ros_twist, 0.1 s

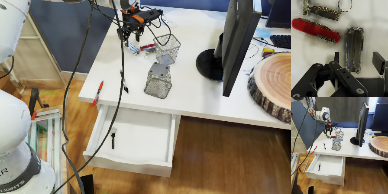R 415 600 45, 0 0 -100, -91 -42 0, 61. Camera 251 -308 745, 16 62 -77, 97 -25 0

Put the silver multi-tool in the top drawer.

twist: {linear: {x: -0.010, y: 0.007, z: -0.067}, angular: {x: 0.01, y: 0.04, z: -0.04}}
gripper: {position: 0.061}
